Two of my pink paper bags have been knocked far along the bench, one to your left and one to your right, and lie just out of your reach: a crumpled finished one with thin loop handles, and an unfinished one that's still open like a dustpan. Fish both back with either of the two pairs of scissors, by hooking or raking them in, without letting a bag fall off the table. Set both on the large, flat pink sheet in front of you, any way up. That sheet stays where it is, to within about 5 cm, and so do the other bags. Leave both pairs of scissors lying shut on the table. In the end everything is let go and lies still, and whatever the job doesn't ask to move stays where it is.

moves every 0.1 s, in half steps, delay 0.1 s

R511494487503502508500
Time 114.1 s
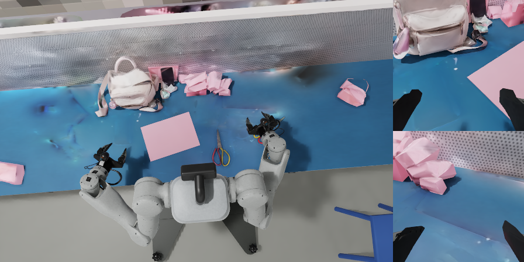C578 R569863352476559577595498532082e564848227 L395861313527557578594500467083e435845213

R523488476504504517500
R547484459503510526492
R560478450504512535492
R578480450496516534490
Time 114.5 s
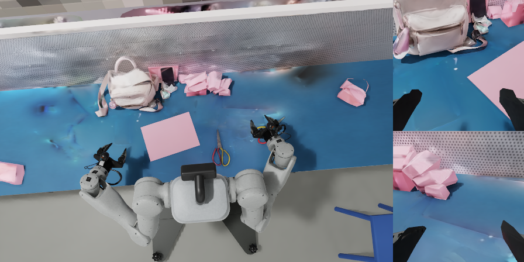C578 R575858345468550580595515528075e562848225 L395861313527557578594500467083e435845213

R585480457490520533493
R586490481482530520491
R587504499471536509493
R558514518470536497491
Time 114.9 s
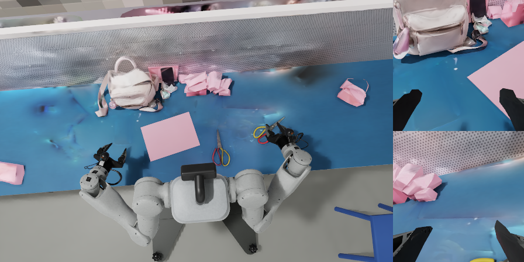C578 R592854341475552581594533508064e567845224 L395861313527557578594500467083e435845213

R544548517457542491494e645392457
R522572516451548487491e617420492
R507588513447554484493e586462527
R490602503449556485491e552494542
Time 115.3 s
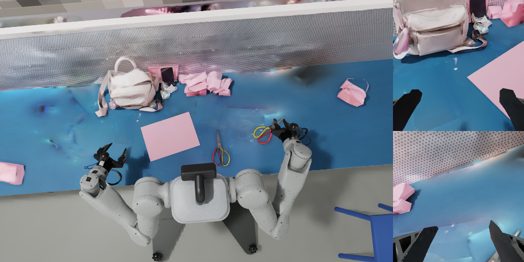C578 R598857345491561579595529489054e580837220 L395861313527557578594500467083e435845213

R475610491452558483494e529514551
R460614478458558483492e508522543
R447614464465558484494e492528535
R435606451476554483500e470530517
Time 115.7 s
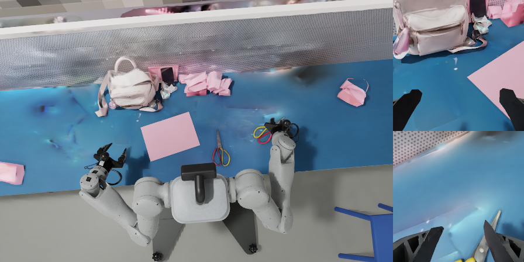C578 R598870346517573566589517458044e583838224 L395861313527557578594500467083e435845213

R427592448488544485500e449532503
R426570458501528490500
R448558456505528486500
R453554455503524486500
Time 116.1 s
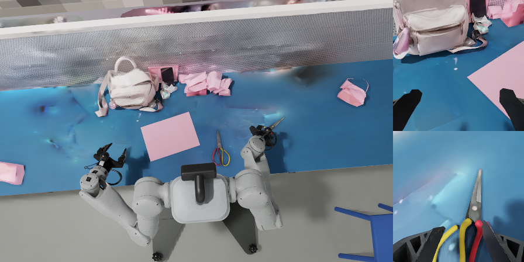C578 R588885337546571553572505431042e574843225 L395861313527557578594500467083e435845213

R456548457503520488500
R469536469501514490500e439512486
R476528477501508494500e441510486
R487516487
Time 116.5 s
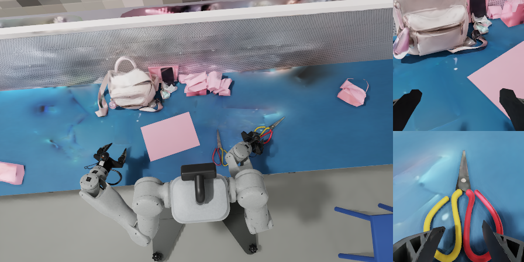C578 R582892330560564548562500422042e564846223 L395861313527557578594500467083e435845213

R495508493
hold
hold
R506512503500502500500
R514520505
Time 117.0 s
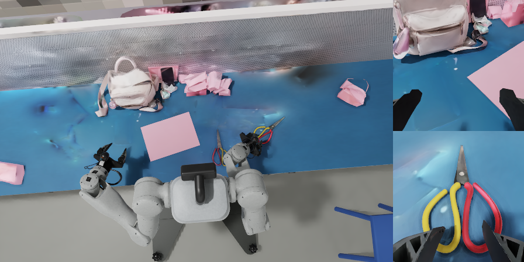C578 R581895329561564547561500421042e561846222 L395861313527557578594500467083e435845213

R517528506
R515530506500502500500e483506504
R512528503e479506504
R506526501
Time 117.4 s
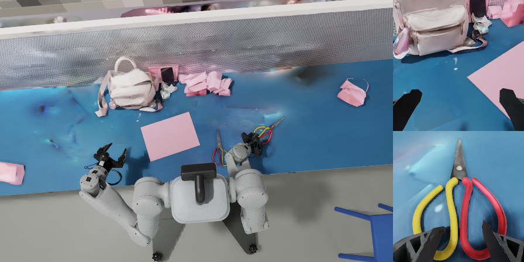C578 R583900330561564547561501420042e560847222 L395861313527557578594500467083e435845213

R504518500
R502510502
R502504502
hold
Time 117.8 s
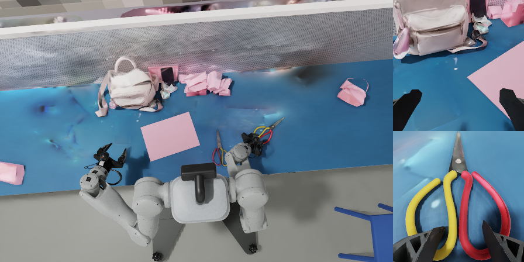C578 R584903330561564547560500420042e559847223 L395861313527557578594500467083e435845213

hold
hold
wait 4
R498500498498500500485
R498498498498500500485
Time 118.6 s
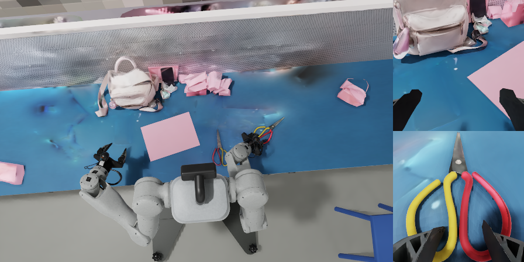C578 R584903330561564547560500420039e559847223 L395861313527557578594500467083e435845213

R498498500500500500465
R500498500500500500472
R500498500500500500486
R500498500500500500486
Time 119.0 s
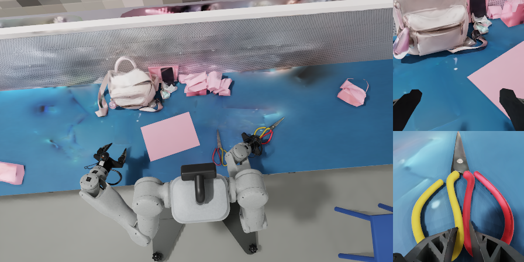C578 R584903330561564546560500420015e559847223 L395861313527557578594500467083e435845213

R500498500500500500486
R504488500
R508478501
R524452505
R536432506
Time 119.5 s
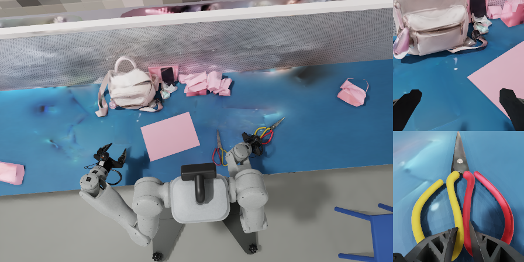C578 R585900330561565546560500420015e559847223 L395861313527557578594500467083e435845213

R563424511504500496490
R583430511507498495490e517492492
R607438511507498493490e523488490
R620450511507498493490
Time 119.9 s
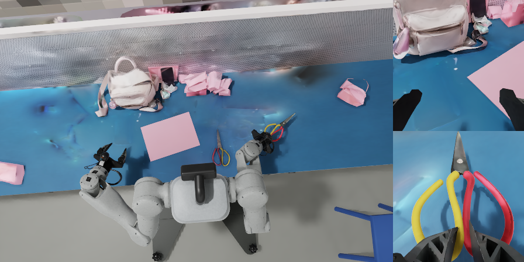C578 R598888332561564548562500421015e564845221 L395861313527557578594500467083e435845213

R629450514507498489490
R630454510507498489490
R628456510507498491490
R628456510505498490490e537490510
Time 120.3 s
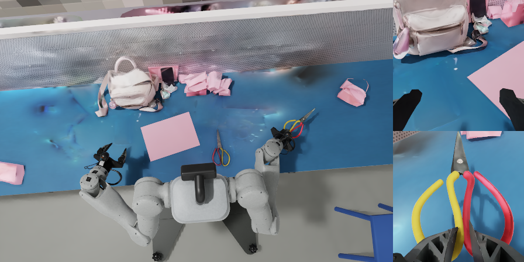C578 R623879335562558553564501423015e573842221 L395861313527557578594500467083e435845213

R626454511505498490490e535490516
R626454511507498491490
R608460509505498492490
R590468506503500494490
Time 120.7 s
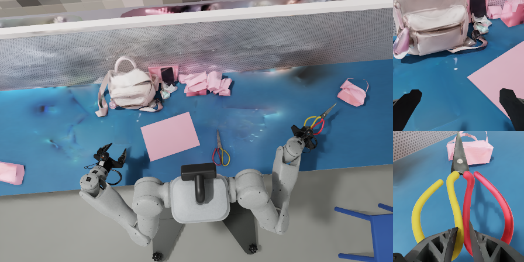C578 R647871337563553556566501425015e581839224 L395861313527557578594500467083e435845213

R558478504503498494490
R538484504
R518492502e501502506
R508494501e496506504
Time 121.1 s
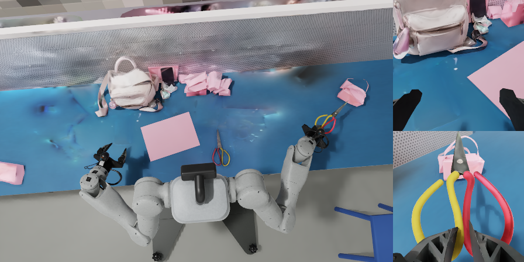C578 R658868337564551557567499426015e586836225 L395861313527557578594500467083e435845213

R502496502
R502496502
R502496502
R502496502
R500496502
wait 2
R508508503
R517516508500500502490
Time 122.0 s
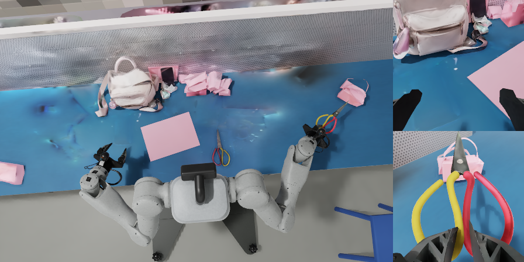C578 R659867338565550558567500426015e587837227 L395861313527557578594500467083e435845213

R536540518495498506490
R550554525493498507490
R560566526493500507490
R563568529493498507490
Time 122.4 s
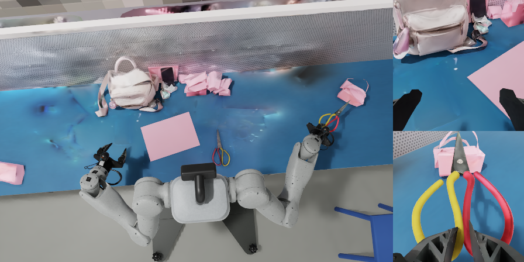C578 R666876342562554557568500426015e591836232 L395861313527557578594500467083e435845213

R563548535493498505490
R562526541
R559506549
R557498550
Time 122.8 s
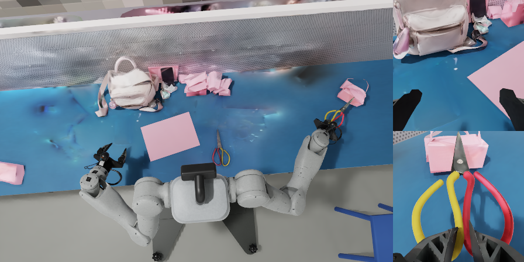C578 R679885349559558556569500427015e598834245 L395861313527557578594500467083e435845213

R559492552
R557492552
R555492550e513478586
R553490548
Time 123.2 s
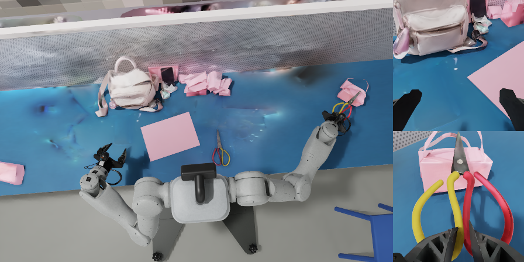C578 R690884360559558556569500427015e603830260 L395861313527557578594500467083e435845213

R539492534
R526492521
R513492509502502498490
R508484505507502495490
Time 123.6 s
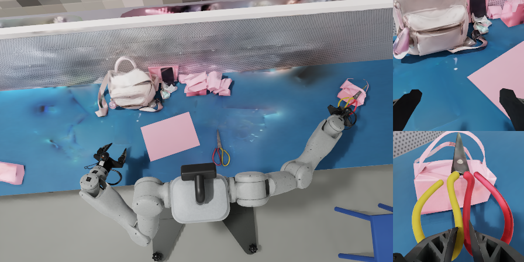C578 R697883366559558556568500427015e604826272 L395861313527557578594500467083e435845213

R504476500509500489490
R500472500511500487490
R496462498511500487490
R494452497511500487490
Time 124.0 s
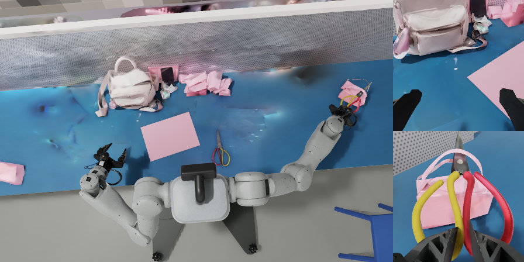C578 R698876367565548560568500427015e604828267 L395861313527557578594500467083e435845213

R487452491511498487490
R478458482509498491490
R467474468505500494490
R458482463
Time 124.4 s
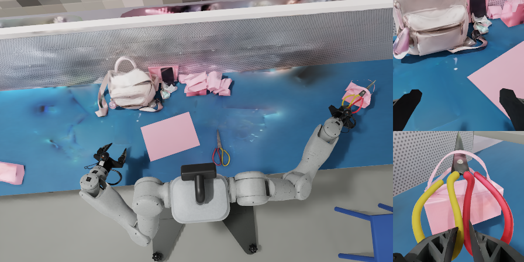C578 R695868364567539563568500427015e603830259 L395861313527557578594500467083e435845213

R456494461
R458494461e473522447
R465496468e474520457
R472496475
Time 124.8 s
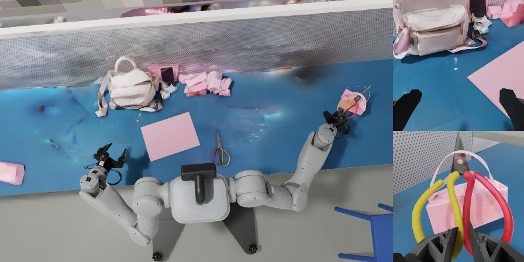C578 R686867356567539563568500427015e599834248 L395861313527557578594500467083e435845213

R484494484
R489498489
R494498495
hold
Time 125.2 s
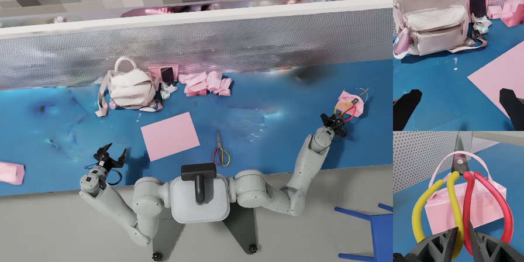C578 R683866353567539563568500427015e597835243 L395861313527557578594500467083e435845213

hold
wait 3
R492500501500498500490
R484500500500494500490
R462500502502486500490 Le485480474
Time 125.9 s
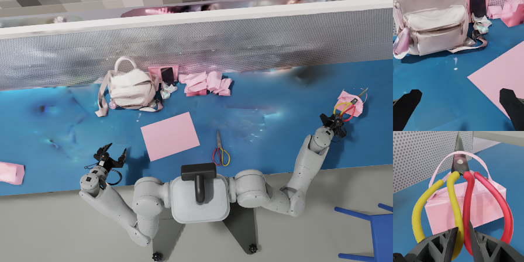C578 R682866353567539564569500428015e597835242 L395861313527557578594500467083e435844212

R445498502502482500490 Le480472466
R423498502500476498490 L501506494
R407496502500468498490
R389498500500462500490 Le483474474
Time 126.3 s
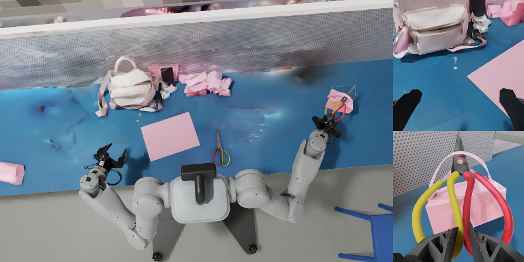C578 R666866354554538575581500442015e594833233 L395861313527557577594500467083e432841209

R383496500500462500490 Le477468467
R377498501498460500490e481488452 L502506496
R377498501498460500490e482488460
R379496501500460500490
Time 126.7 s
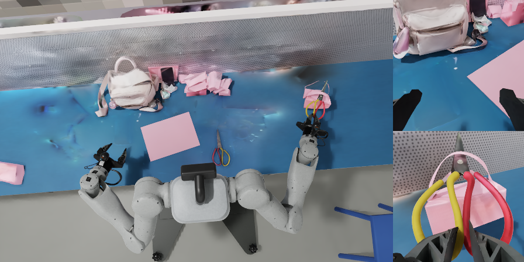C578 R640865354529539587595500468015e592830223 L395861313527557578594500467083e431838206

R379496501502460500490 Le484476478
R378500497500460500490 L491488491505494494500e494478477
R376502495500460500490 L480482478507488489500
R376502495500458500490 L459464471514478481492
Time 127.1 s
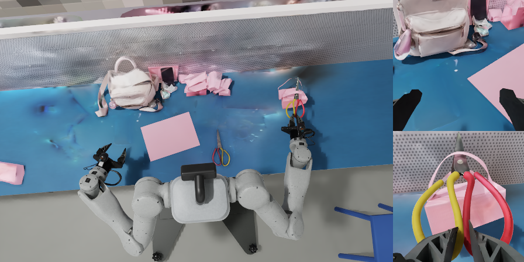C578 R615864354503538593600500497015e592826218 L393859312526553580596497470083e431837204

R376502497498458500490 L445452466519472476492
R378502495498460500490e504496500 L435448469515466475491
R376502493500458500490e504500504 L432448473511464473495e509492489
R380502491502460500490 L430450480507464475492e495490491
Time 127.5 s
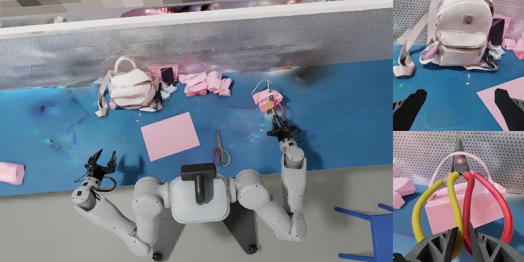C578 R589865353475539589596500527015e594823218 L381848306516540590598481491071e435838204

R380502489502458500490 L425462482497462474494
R377504485500458502490 L428466498488460477492
R379506485498458500490 L428472511484460478494
R379504485500458500490 L439480522480462482492e438442463
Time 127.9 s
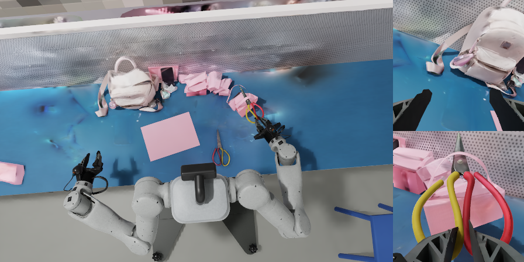C578 R567866350453539579586500551015e597822221 L368844303500545589591464519062e433837204

R379504483502458500490e518512540 L445496524473462485494
R380506479500458500490e515516546 L454530519461458484492e417400447
R381502481500458502490 L458550520456452483494e416428481
R382504479500458502490 L470568515455450487492e430446497
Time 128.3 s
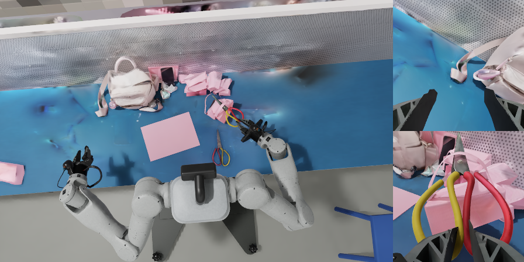C578 R543867346431539562567500574015e601823230 L357842307483554582581461543051e423829200

R383508480500458500490 L479582510455450491495e435454503
R385508480500458500490 L494590495460454498494e456460497
R385506480500458500490 L508592485467462505500e477470493
R397510481500462498490e478546572 L522580478479476512500
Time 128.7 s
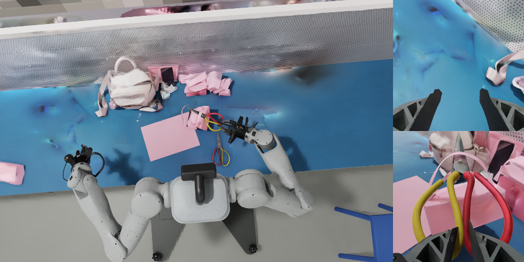C578 R515869341414539534538501593015e603828246 L351855308459569559562474574042e416823199

R407510486500466496490e467548567 L523566474486484517500
R432516493499478494490 L523560468490486519500
R454522497499486490490 L522558464490486521500
R480532496496492485490 L522554464490488519500
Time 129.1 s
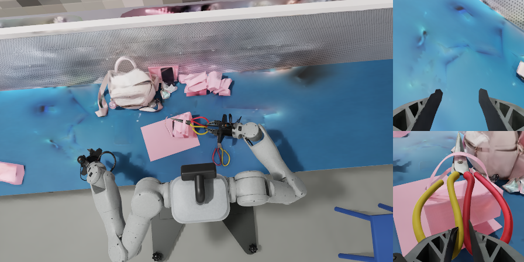C578 R502872339412543520522500598015e599834257 L353864304442565550557488581042e419823197

R494532499496496483490 L523546468490490517500
R500530500496500481490 L519536472491492511500
R502528498496500479490 L516528480493494505500
R500516498497498486490 L508518485496496502500
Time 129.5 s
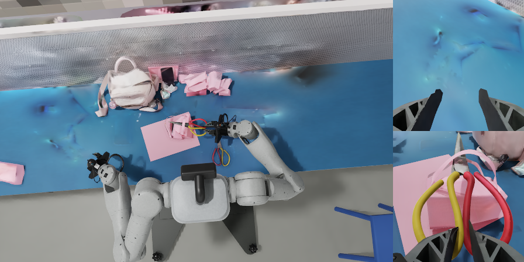C578 R500880338419556516520500598015e598836261 L356870299431558543553499585042e424823195

R500510500499498492490 L505514490
R500506500 L503508490
L503508490
L503508492
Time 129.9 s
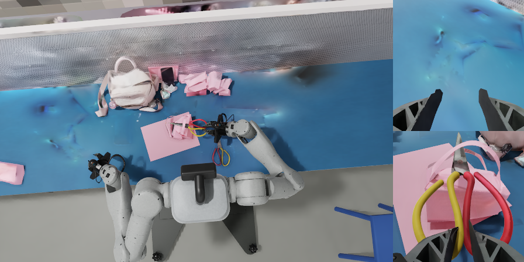C578 R500881338421559516519500598015e598835263 L356871299431558543553500585042e424823195

L501508492
L503506494
L500502496
hold
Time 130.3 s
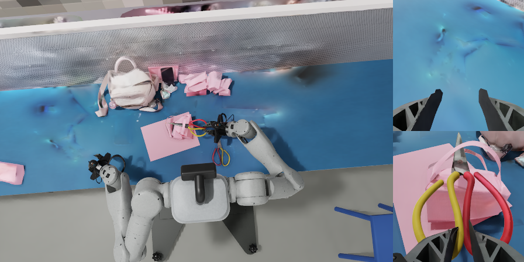C578 R500881338421559515519500598015e598835263 L356872298431559542552500586042e424823195

hold
hold
R514500497
R529502495
R560504488
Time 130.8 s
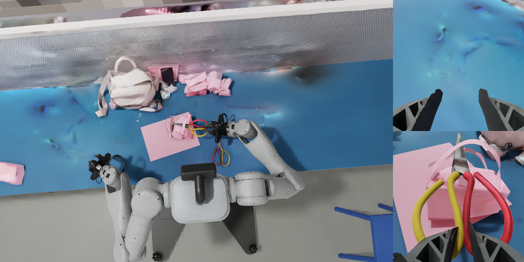C578 R503881338421559515519500598015e600833261 L356872298431559542552500586042e424823194

R582506483
R598510482
R603512481
R605510479
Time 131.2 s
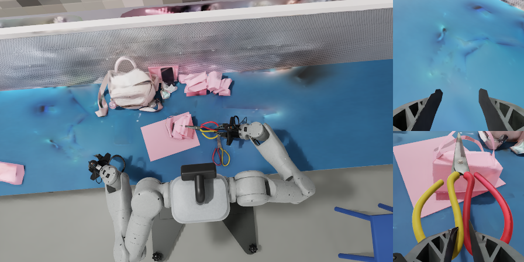C578 R519882335420559515518499598015e607825256 L356872298431559542552500586042e424823194

R603508479e524452464
R566468487498502500490e517460470
R528428497500502504490
R498400502503500506490
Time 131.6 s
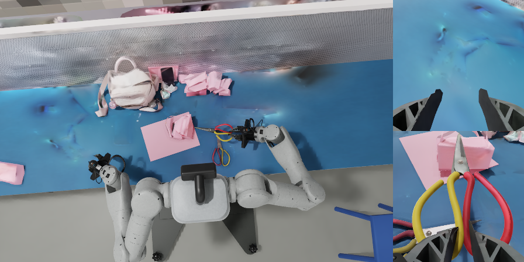C578 R535878332420558515519501598015e612815250 L356872297431559542552500586042e424823194

R490396501502500504490
R462414502500502502490
R437436503500506498490
R401464500497510494490
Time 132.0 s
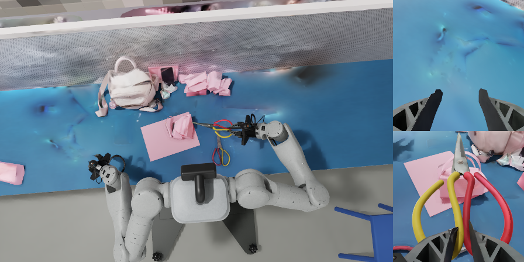C578 R530860333420557517522502598015e614811250 L356872297431559542552500586042e424823194

R377486499495512491490
R366496494493510489490e472564575
R362494495493510489490e437614580
R353484501495510493490
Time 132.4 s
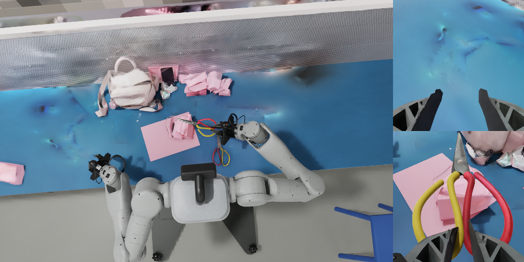C578 R504859333429566523535506593015e609819264 L356872297431559542552500586042e424823194

R355486501495510493490
R355488499495510493490
R359504499494514483490e414480682
R349516498494514481490e373496672
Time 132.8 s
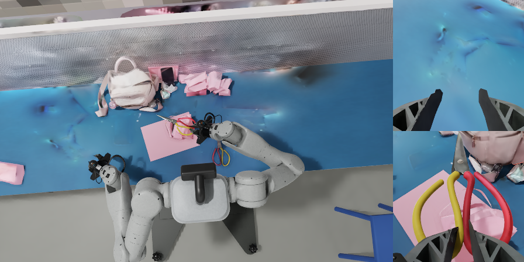C578 R482856334431568525542510590015e595831283 L356872297431559542552500586042e424823194

R339524497494514479490e336516647
R338536493498510482490e323520614
R340540491501506486490e329518580
R370542490
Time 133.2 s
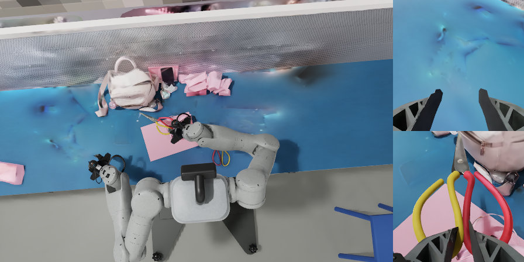C578 R454861334440574529551508585015e571834304 L356872297431559542552500586042e424823194

R395548501504502498490
R398558497506500503490
R400564491508496505490e428490515
R406572494510496505490e432488511
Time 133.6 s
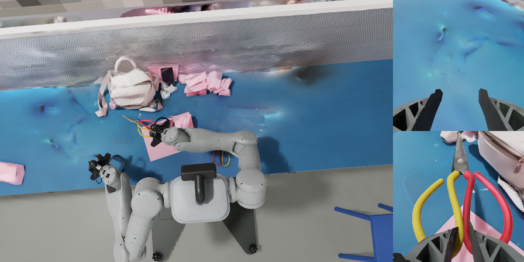C578 R428873333438572532551506586015e547835308 L356872297431559542552500586042e424823194

R408570498512494505490
R416574495510494505490
R424572498510496505490
R452576497506498503490
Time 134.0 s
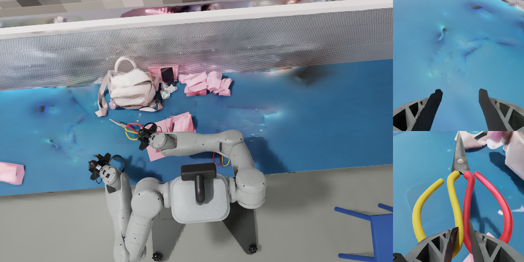C578 R411885333434567535548501588015e535834308 L356872297431559542552500586042e424823194

R478576498
R494564501e483520472
R496550498e489520475
R498534496
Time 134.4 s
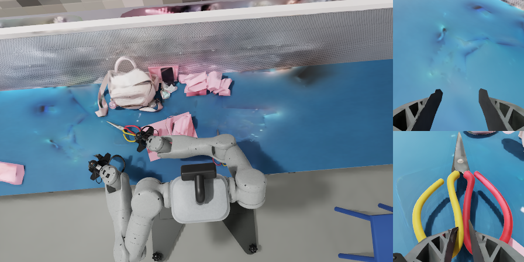C578 R407899333433566535547500588015e528837304 L356872297431559542552500586042e424823194

R500518498
R496506498500500500517
R494500495500500502517
R496498496500500502514
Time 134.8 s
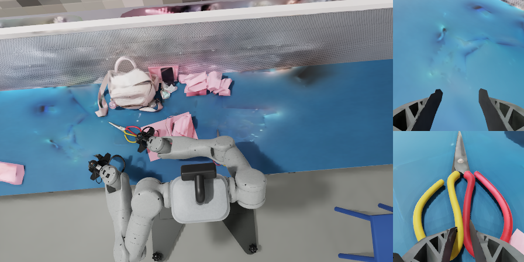C578 R407902333434566536547500588023e527838302 L356872297431559542552500586042e424823194

hold
hold
hold
hold
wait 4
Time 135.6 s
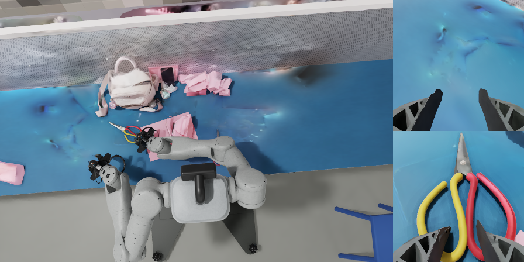C578 R406902333433565535547501588031e527838302 L356872297431559542552500586042e424823194

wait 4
R500490500
R500480500
R502452502
R504430502
R534414504500500500500
